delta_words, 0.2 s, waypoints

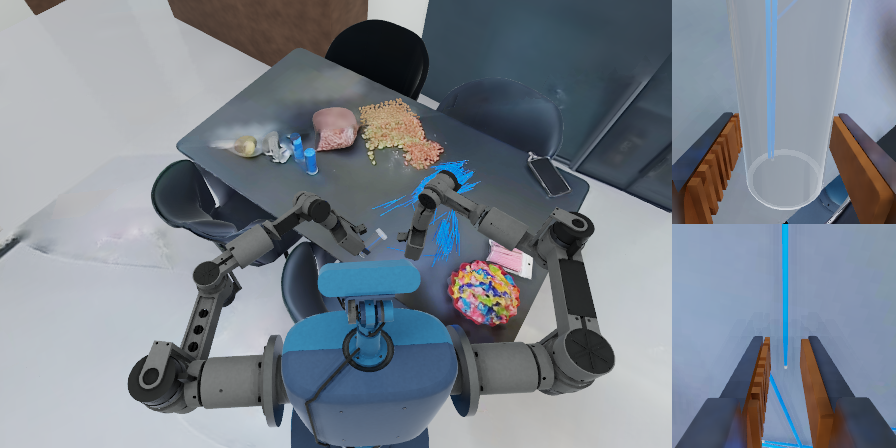R 223 1092 544, 0 100 0, 28 0 96, 13. L 64 1056 539, 59 80 -6, 35 -33 -88, 38. Camera 1114, -2 86 51, 100 2 0

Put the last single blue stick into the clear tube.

R down 8 ccw 1 close 1 L right 4 up 3 near 3 cw 1 close 13
